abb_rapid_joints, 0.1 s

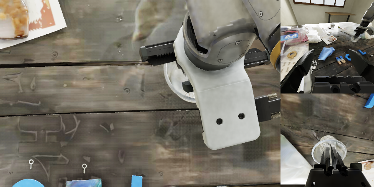R joints -88 -19 82 62 -39 -77 40, 310 -49 29, -3 6 -100, -22 97 7, 4. L joints 28 23 69 -35 -34 42 -72, 164 277 146, 89 -38 -25, -37 -92 8, 82. Camera 135 6 704, 23 0 -97, -1 -100 -1
T_ROB_R: MoveAbsJ [-88.3,-18.7,82.3,62.2,-38.6,-76.5,40.2], vmax, fine, tool0;
T_ROB_R: g_MoveTo 3.6;
T_ROB_L: MoveAbsJ [27.7,23.0,69.1,-35.0,-34.1,41.6,-72.4], vmax, fine, tool0;
T_ROB_L: g_MoveTo 81.8;

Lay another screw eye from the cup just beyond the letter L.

T_ROB_R: MoveAbsJ [-88.8,-18.3,82.3,62.9,-39.0,-76.8,39.8], vmax, fine, tool0;
T_ROB_R: g_MoveTo 0.0;
